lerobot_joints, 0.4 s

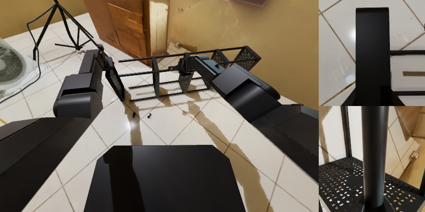R joints -54 12 49 -46 34 40 16, 785 -127 293, 68 14 -72, 71 13 69, 16. L joints 51 -12 4 35 4 -2 -57, 779 351 298, 48 9 -87, 17 -99 0, 27. Torso joints 324. Base. Camera 220 24 765, 50 -1 -87, -1 -100 1
{"right_j1.pos": -53.5, "right_j2.pos": 12.1, "right_j3.pos": 49.4, "right_j4.pos": -46.4, "right_j5.pos": 33.7, "right_j6.pos": 39.7, "right_j7.pos": 16.3, "right_grip.pos": 16, "left_j1.pos": 50.6, "left_j2.pos": -11.7, "left_j3.pos": 4.1, "left_j4.pos": 35.4, "left_j5.pos": 4.0, "left_j6.pos": -1.9, "left_j7.pos": -57.4, "left_grip.pos": 27, "t1.pos": 323.8, "forward.pos": 0.0, "left.pos": 0.0, "turn_left.pos": 0.0}

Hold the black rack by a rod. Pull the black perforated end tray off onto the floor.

{"right_j1.pos": -53.5, "right_j2.pos": 12.1, "right_j3.pos": 49.4, "right_j4.pos": -46.4, "right_j5.pos": 33.7, "right_j6.pos": 39.6, "right_j7.pos": 16.3, "right_grip.pos": 0, "left_j1.pos": 50.5, "left_j2.pos": -12.5, "left_j3.pos": 4.3, "left_j4.pos": 35.6, "left_j5.pos": 4.1, "left_j6.pos": -2.0, "left_j7.pos": -57.4, "left_grip.pos": 0, "t1.pos": 323.8, "forward.pos": 0.0, "left.pos": 0.0, "turn_left.pos": 0.0}
